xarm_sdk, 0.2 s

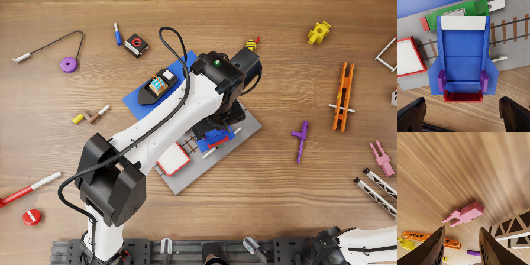R 181 -511 69, 39 22 -89, -80 55 -22, 33. L 287 -8 149, 0 1 -100, 42 -91 -1, 68. Camera 29 21 890, 31 1 -95, -1 -100 -1
right.set_servo_cartesian([181.2, -511.4, 68.7, -166.1, 23.2, -118.9])
right.set_gripper_position(309)
left.set_servo_cartesian([286.9, -8.1, 148.9, -179.7, -0.3, 24.9])
left.set_gripper_position(642)

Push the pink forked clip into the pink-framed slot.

right.set_servo_cartesian([184.9, -501.3, 61.7, -162.1, 18.3, -103.5])
right.set_gripper_position(320)
left.set_servo_cartesian([287.1, -8.2, 148.9, -179.8, -0.2, 24.9])
left.set_gripper_position(637)
